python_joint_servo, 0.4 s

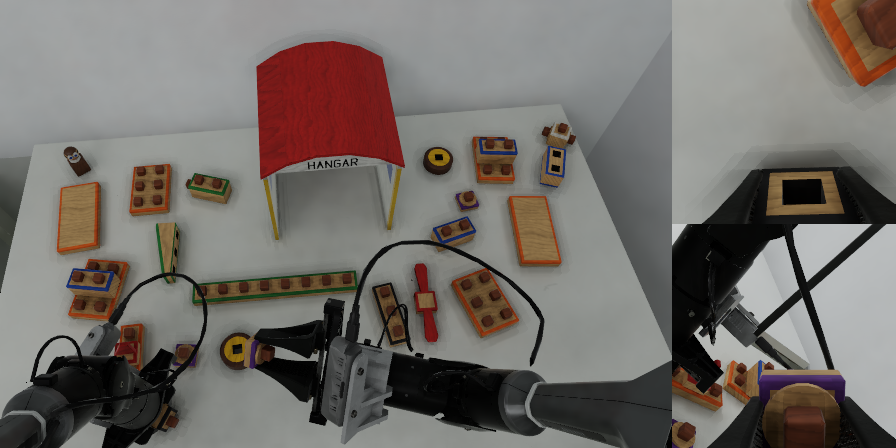R joints 49 99 -33 -23 -62 -35, 218 92 189, 33 94 -5, 67 -20 72, 31. L joints -8 87 -27 1 28 -68, 200 264 18, 5 -1 -100, 87 -49 5, 31. Camera 31 36 772, 50 -6 -86, -11 -99 0
right.servo_j([0.863, 1.723, -0.579, -0.396, -1.075, -0.617])
right.gripper.move(0.031)
left.servo_j([-0.145, 1.519, -0.468, 0.015, 0.489, -1.181])
left.gripper.move(0.031)

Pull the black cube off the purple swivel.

right.gripper.move(0.000)
left.servo_j([-0.142, 1.519, -0.450, 0.033, 0.531, -1.194])
left.gripper.move(0.000)
